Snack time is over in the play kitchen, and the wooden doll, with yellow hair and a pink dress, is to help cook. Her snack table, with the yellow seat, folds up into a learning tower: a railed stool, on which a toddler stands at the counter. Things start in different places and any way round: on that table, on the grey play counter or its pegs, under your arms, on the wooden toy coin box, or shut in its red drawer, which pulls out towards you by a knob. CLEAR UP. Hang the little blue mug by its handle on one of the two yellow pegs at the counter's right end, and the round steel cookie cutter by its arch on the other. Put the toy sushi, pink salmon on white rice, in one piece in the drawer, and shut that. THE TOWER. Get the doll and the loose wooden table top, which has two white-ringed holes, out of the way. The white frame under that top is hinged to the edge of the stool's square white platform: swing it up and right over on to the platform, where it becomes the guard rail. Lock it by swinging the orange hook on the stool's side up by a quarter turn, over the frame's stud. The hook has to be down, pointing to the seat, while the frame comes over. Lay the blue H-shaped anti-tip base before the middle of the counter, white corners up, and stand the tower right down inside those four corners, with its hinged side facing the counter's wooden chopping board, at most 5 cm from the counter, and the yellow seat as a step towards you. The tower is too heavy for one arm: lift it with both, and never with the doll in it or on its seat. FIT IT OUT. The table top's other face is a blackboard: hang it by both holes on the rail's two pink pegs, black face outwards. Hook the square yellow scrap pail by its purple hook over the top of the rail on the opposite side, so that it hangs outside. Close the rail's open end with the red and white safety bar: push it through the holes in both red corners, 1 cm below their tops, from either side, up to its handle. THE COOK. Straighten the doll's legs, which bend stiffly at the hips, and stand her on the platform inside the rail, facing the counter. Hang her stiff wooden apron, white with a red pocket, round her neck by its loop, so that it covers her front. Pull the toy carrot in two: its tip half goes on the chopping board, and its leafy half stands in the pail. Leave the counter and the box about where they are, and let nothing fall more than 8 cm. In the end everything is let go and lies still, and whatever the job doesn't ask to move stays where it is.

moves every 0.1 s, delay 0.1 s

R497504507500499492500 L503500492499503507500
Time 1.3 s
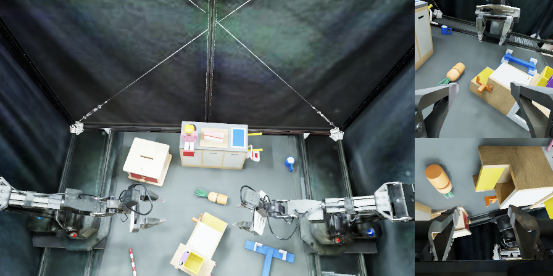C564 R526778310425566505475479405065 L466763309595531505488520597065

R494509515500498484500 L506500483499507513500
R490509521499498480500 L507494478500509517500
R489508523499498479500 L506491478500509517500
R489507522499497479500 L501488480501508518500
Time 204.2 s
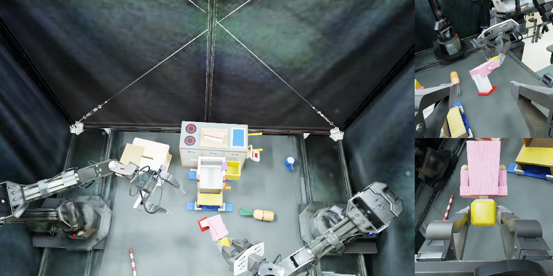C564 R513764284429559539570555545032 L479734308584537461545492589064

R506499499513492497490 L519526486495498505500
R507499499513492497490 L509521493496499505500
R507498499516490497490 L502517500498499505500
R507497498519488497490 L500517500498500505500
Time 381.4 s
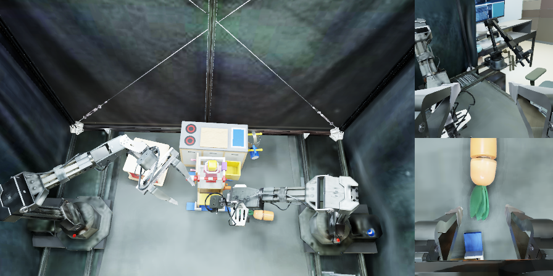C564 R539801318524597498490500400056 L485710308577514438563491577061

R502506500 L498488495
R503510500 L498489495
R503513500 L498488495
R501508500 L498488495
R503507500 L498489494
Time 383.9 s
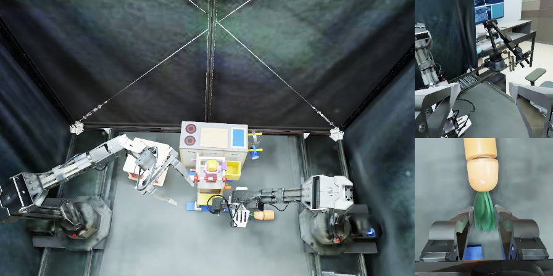C564 R541808318524597498489500401027 L485708307577513438563489577061

L499495497
L500495498
L500495498
L499495498
L499495497
L500496499
L499496498
L499495498
L499495498
L500496499
L500495499
L500496498
R500488499 L500496498
R502475498 L499495498
R502466496 L500497498
R501464496 L500496498
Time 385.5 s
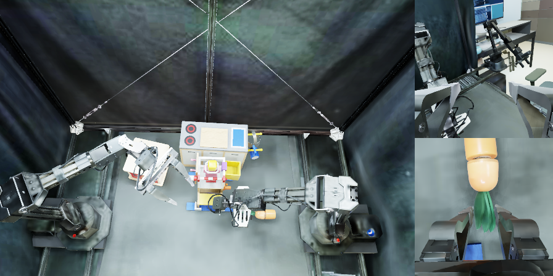C564 R543803318525597498489500401027 L485708307577513438564489576061

R498476497 L500496499
R497489498 L500496499
R495496498 L500496499
R495498498 L500495499
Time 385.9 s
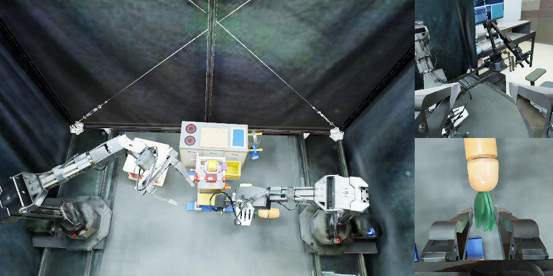C564 R544796318525597497489500401027 L485708307577513438564489576061

R495498498 L500497498
R495498498 L500498499
R495498498 L499499498
R495498498 L499498499
R495498498
R495498498
R495498498
R496499498
R495498498
R495499498
R495499498
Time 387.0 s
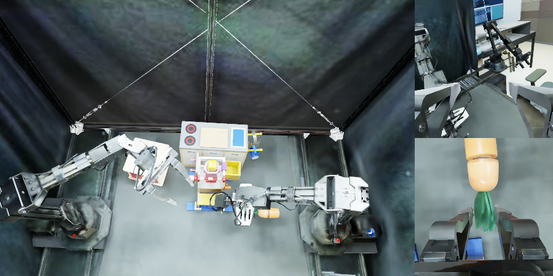C564 R544796318525597497489500401027 L485707307577513438564488576061

R492493496504493500490
R487486494509486500490
R486482492512481500490
R484480492513479500490
R484480493513480500490
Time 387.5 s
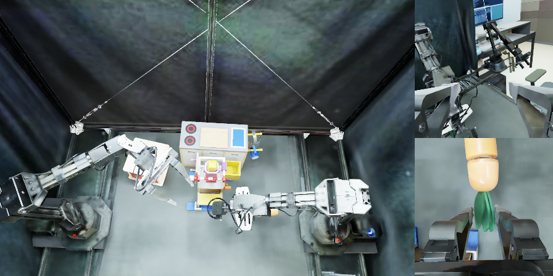C564 R541792316525596511504510401027 L485707307577513438564488576061

R484480494513480500490
R484479494513480500490
R484479494513480500490
R484479494513480500490
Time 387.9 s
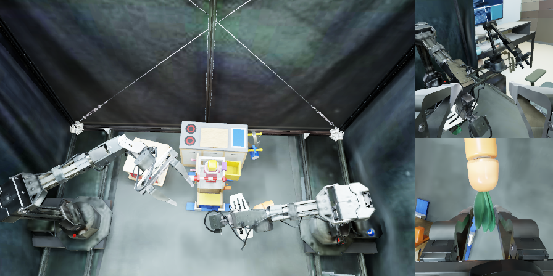C564 R537786314522593531526525407027 L485707307577513438564488576061

R483479493513479500490
R484478493513479500490
R484478493513479500490
R483478493513480500490
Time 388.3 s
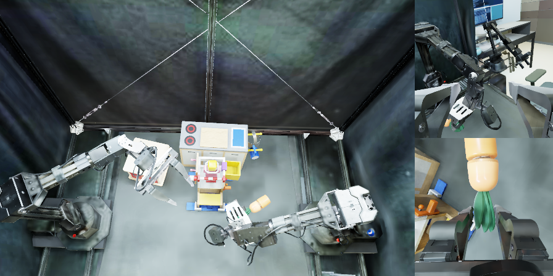C564 R534780313513586549548538420027 L485707307577513438564488576061

R483478492514480500490
R483478492514479500490
R483478492514479500490
R484478493513480500490
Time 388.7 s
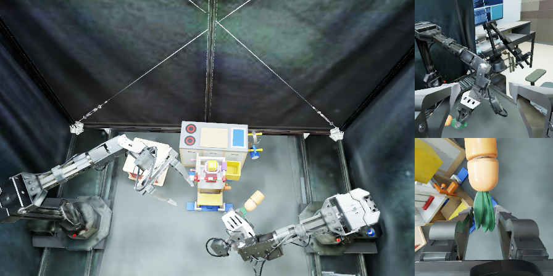C564 R529773311501577563565548441027 L485707307577513438564488576061

R485479492513480499490
R487480493514480499490
R487480493514480499490
R487480492514479499490
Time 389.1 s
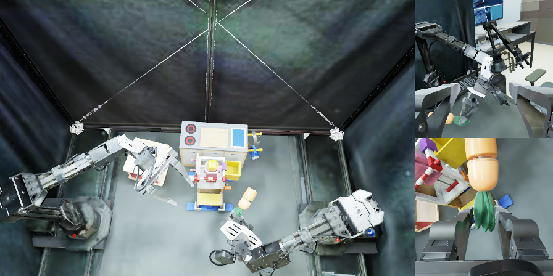C564 R525768309488569572575554461027 L485707307577513438564488576061

R486480492514479499490
R486481491514479499490
R486480491514480499490
R486480491514480500490
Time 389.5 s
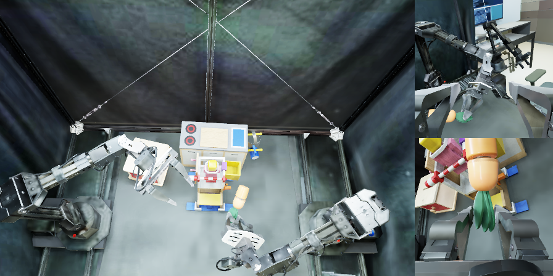C564 R521760307469556577582557492027 L485707307577513438564488576061

R486480491514480500490
R486480490515479499490
R486480490515479499490
R486480489515479499490
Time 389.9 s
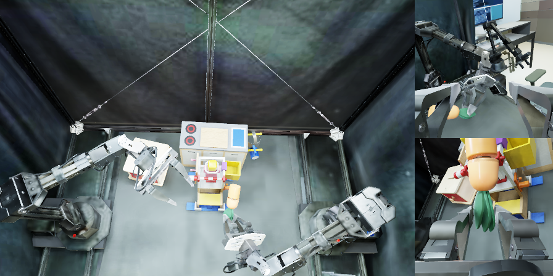C564 R517754305451545575581555520027 L485707307577513438564488576061

R486481489514479499490
R486481488514479499490
R486481489514479500490
R486481488514479500490
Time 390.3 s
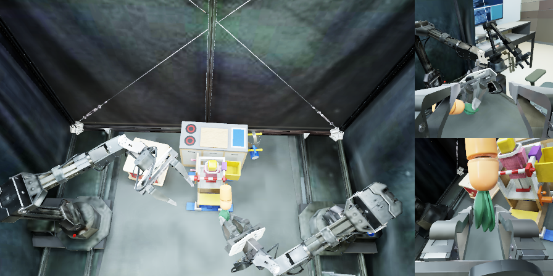C564 R513747303435534568574549546026 L485707307577513438564488576061

R486481489515480499490
R486481490515480499490
R486482492515480499490
R486483493515481499490
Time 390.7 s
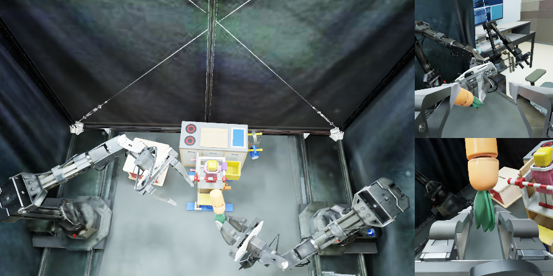C564 R509741299420525554559540570026 L485707307577513438564488576061

R486483492515481499490
R486483491515480499490
R487483491515480499490
R489487493512485499490 L506501495
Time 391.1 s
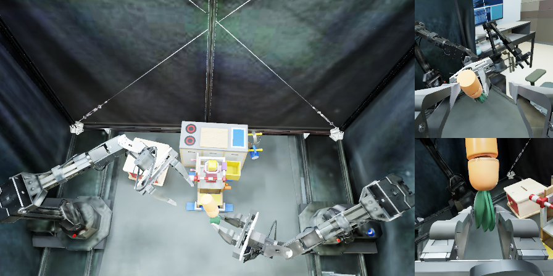C564 R506735297410519539543529585026 L485707307577513438564488576061

R492493494509489499490 L511502491
R494497495507493499490 L513502489
R494498496506494499490 L512502491
R494499497506495499490 L510502493
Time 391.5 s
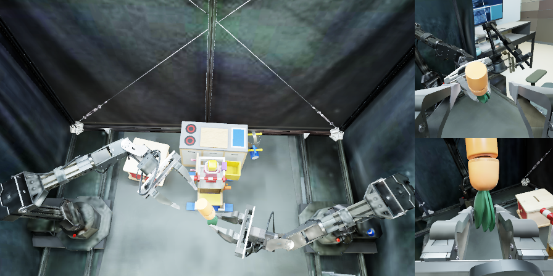C564 R503730296405515526529520594026 L487707304577513437564488576061

R495499498505496499490 L509502495
R496500498505497499490 L508502495
R496500497505497499490 L508502495
R495500497505497499490 L508502494
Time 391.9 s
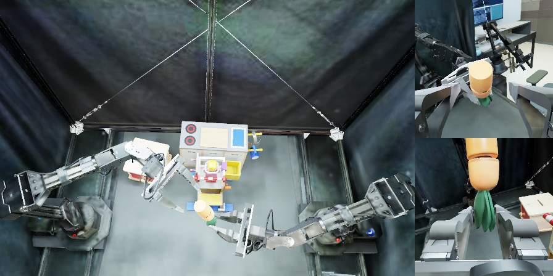C564 R503729295404515523525517595026 L490708302577513437564488576061

R495500499504498499490 L506502496
R496501499503499499490 L503502498
R497500499 L502501500
R497501499
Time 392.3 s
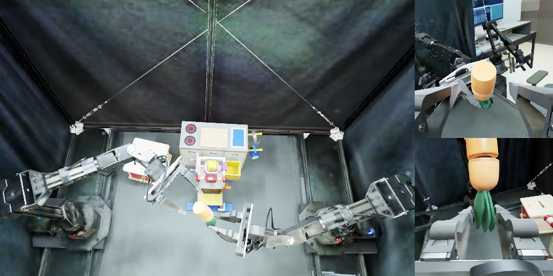C564 R502729295403515521523514596026 L492708300577513437564488576061

R496500499 L501501500
R496501500 L501501500
R496501499
R496501499
R496500499
R497501499
R497501499
R496500500
R496500499
R496500499
R496500499 L505500496499498500500
R497501499 L508501493499496499500
R496501499 L509501491499496499500
R496501499 L505503493
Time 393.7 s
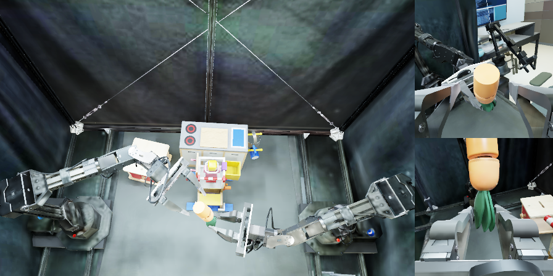C564 R502729295403515521523514596026 L493708300579512439562488578061

R497501499 L503504495499498500500
R496500498 L503506495
R496501499 L504506493499498500500
R496500499 L504505492499497500500
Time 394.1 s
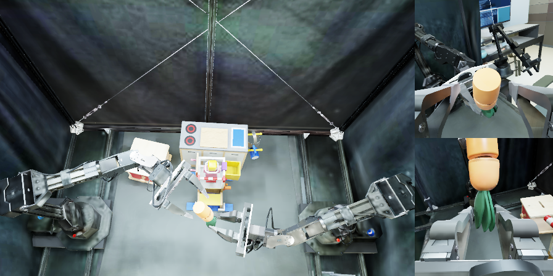C564 R502729295403515521523514596026 L496708298580510442559489580061

R496500499 L503505493
R496500499 L501504496
R496501499 L499503498
R496500499 L498504499500500500460
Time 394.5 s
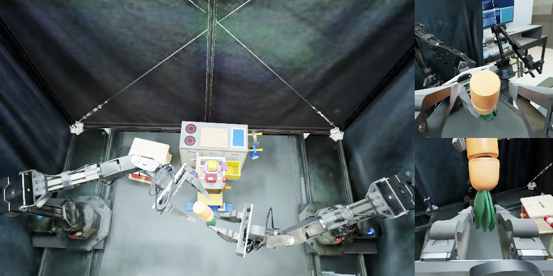C564 R502729295403515521523514596026 L498708296582510444557490581061

R496500498 L498503498501500500460
R496501499 L498504498501500500460
R496501499 L498504499500500501466
R496500499 L498504499500500501466
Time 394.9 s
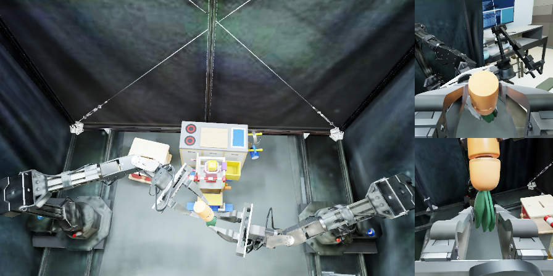C564 R502729295403515521523514596026 L498708296582509444557489581036

R496500499 L498504499500500501466
R496501499 L498504499
R496500499 L498504499
R496501499 L498504499
R496502499 L498504499
R496501499 L498504499
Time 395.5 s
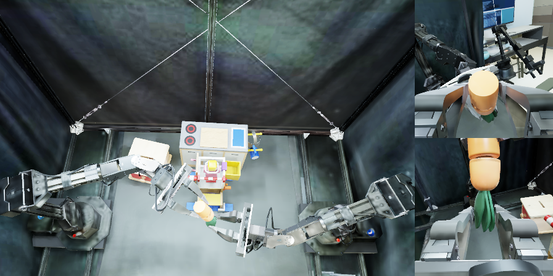C564 R502729295403515521523515596026 L498708296582509444557489582036

R496500499 L498503498
R496500499 L499503498
R496501499 L498503498
R496500499 L498503499
R496501499 L498503498
R496501499 L498503498
R496500499 L499503498
R496500499 L498503498
R497499500 L499502499
R497499500 L499502499
R497499500 L499502499
R497499499 L499502499
R497500500 L499502498
R497499500
R497499500 L499502499
R497499500
R497498500
R497498500
R497498500
R497498500
R499501500 L499496501
R501506499 L497493501
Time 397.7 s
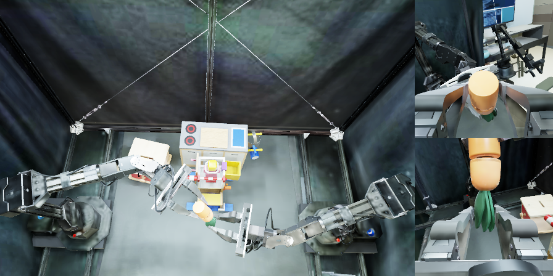C564 R502730295403516521523513596025 L497709296582510444557490582036

R502508499 L496489502
R502507498 L497488502
R502509499 L496485502
R502511499 L495481502
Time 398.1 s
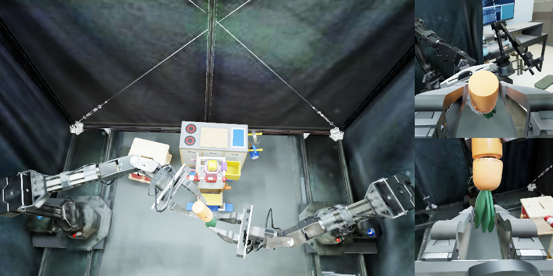C564 R503731294403514521522512597024 L497710296582512444557491581036

R503512500 L495480502
R503513497 L497480505500499497490
R501510496 L498483505500499497490
R500509495 L499486506500498497490
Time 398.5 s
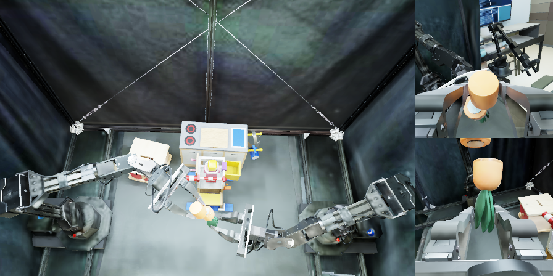C564 R504732295403514522524513596024 L495707295581512442559491580035

R500506495 L501488507500498498490
R500507495 L501487507500498497490
R499507495 L501489507500498498490
R499507495 L501489507500498498490
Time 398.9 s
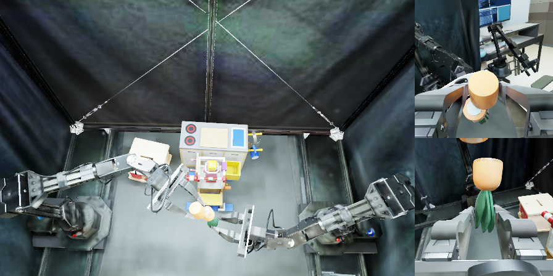C564 R504733295403514522524513596024 L495706295581512442559490580035

R499506495 L501489507500498498490
R499506495 L501489507499498497490
R499506495 L501489507499498497490
R499506495 L501489507499498497490
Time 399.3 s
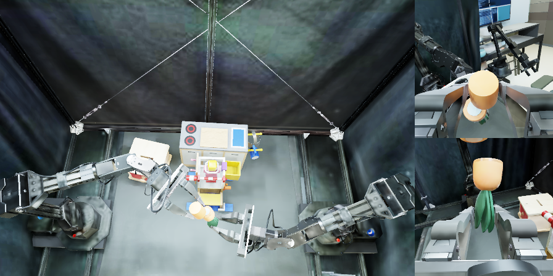C564 R504733295403514522524513596024 L495706295581512442559490580035

R500506495 L501490507500498498490
R499506495 L501491507500498498490
R499506495 L501491507500498498490
R499505495 L501491507500498498490
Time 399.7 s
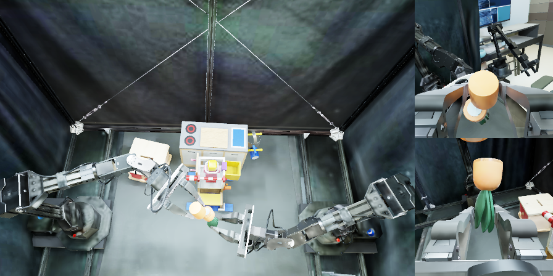C564 R504733295403514522524513596024 L495706295581512442559490580035

R500506495 L501490507500498497490
R499506495 L501490507499498498490
R499506496 L501490507499497498490
R500505502493502501490 L501490507500498498490
R500503508486505503490 L501490507500498498490
R500502513482507504490 L501490507499498498490
R501501516481508504490 L501489507499498497490
R501499518480509505490 L501489507499498497490
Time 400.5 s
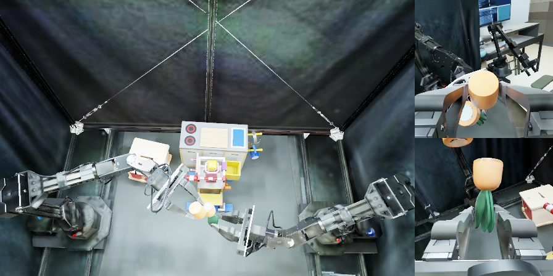C564 R504733297404514525528530591024 L495706295581512442559490580035

R501498518480509506490 L501491507499498498490
R500496518480509507490 L501491507500498498490
R500495518480509507490 L501490507500498498490
R501494517480509508490 L501491507500498498490
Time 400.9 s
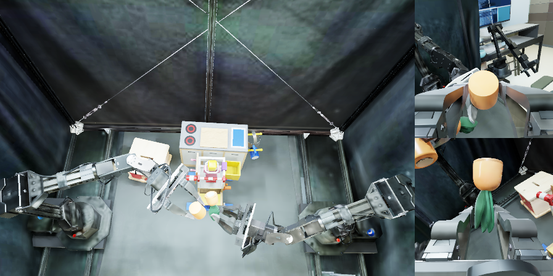C564 R505733303406515531534550580024 L495706295581512442559490580035

R501495517480509508490 L501490507500498498490
R501494517480509508490 L501489507499498497490
R502495517480509508490 L501490507499498497490
R502495517480509509490 L501490507499498498490
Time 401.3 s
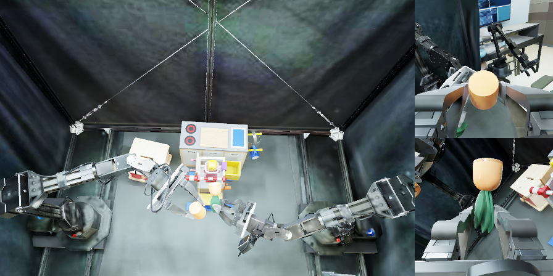C564 R506732310409515538536572559024 L495706295581512442559490580035

R502496516480509510490 L501491507500498498490
R502496516481509510490 L501491507500498498490
R503495516481509510490 L501491508500497498490
R503495516481509510490 L501491508500497498490
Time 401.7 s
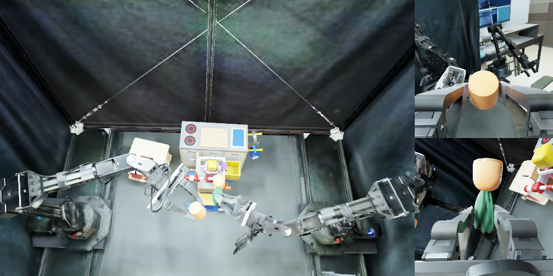C564 R507731315411515543533586539024 L495706295581511442559490580035

R503495516481509510490 L501491507500498498490
R503496515481509511490 L501491507
R503496515481509511490 L501491507499498498490
R503496515481509512490 L501491507499498498490
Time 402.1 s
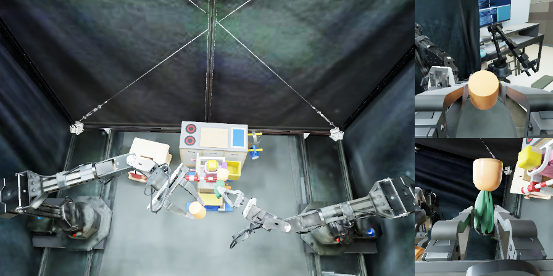C564 R509730321415515550525596512024 L495706295581512442559490580035

R504497515481509512490 L501491507499498498490
R504497515481509512490 L501491507499498498490
R504496514482509512490 L501491507499498498490
R504496512484508511490 L504497521499495500490
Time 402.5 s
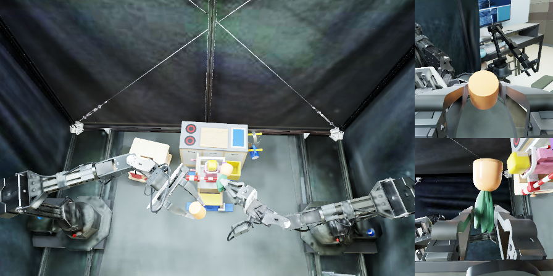C564 R511730326419516556511599488024 L495706295581512442559490580035

R503497511486507510490 L506503535500492502490
R502497510487506509490 L508507545500490504490
R502496509487506509490 L510510548500490504490
R502497509487506510490 L509510547501490504490
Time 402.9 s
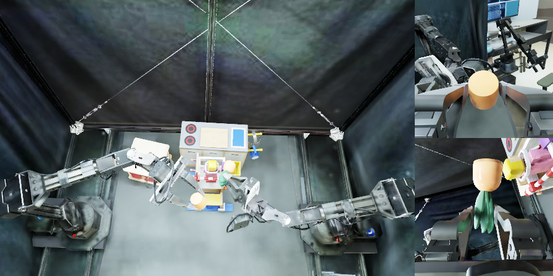C564 R513730330421517559501596474024 L496708302583515447555491583035

R503497509488507510490 L509510547501490504490
R503497509488507510490 L508509547501490504490
R503497509488506510490 L509509547500491504490
R502497509488506509490 L508509547500491504490
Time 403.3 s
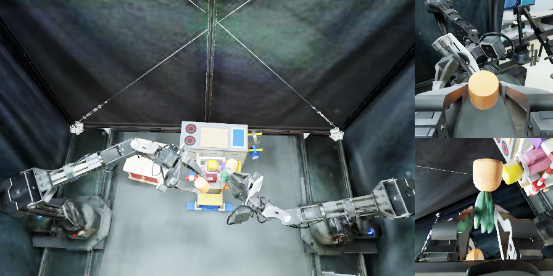C564 R515730333425518563487590459024 L498715317587522456547494588035

R502497509488506510490 L508509547500490504490
R502497508488506510490 L508509547501490504490
R503498508488507510490 L508509547501490504490
R503497508489507510490 L508508548501490504490
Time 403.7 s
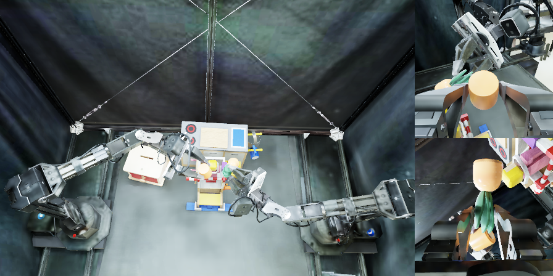C564 R516729336428519566475582449024 L501721331589528463539496592035

R503498508489507510490 L507508549501490504490
R503497509489506510490 L506509549501490504490
R502497508489506511490 L506508549501490503490
R503497508489507511490 L507507549502490503490
